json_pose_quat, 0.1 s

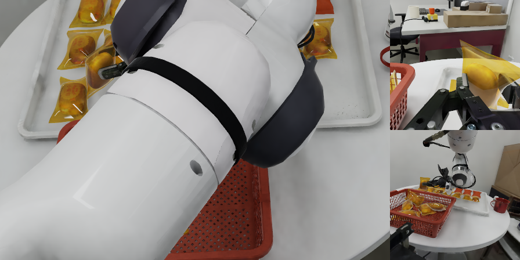R 631 187 111, -25 95 -18, 96 26 3, 45. Camera -97 -209 855, 61 21 -76, 19 -97 -12
{"arm": {"position": [0.631, 0.187, 0.111], "rotation": [0.503, -0.460, -0.615, -0.397], "gripper": 0.045}}

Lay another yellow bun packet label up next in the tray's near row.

{"arm": {"position": [0.626, 0.184, 0.081], "rotation": [0.503, -0.469, -0.614, -0.387], "gripper": 0.085}}
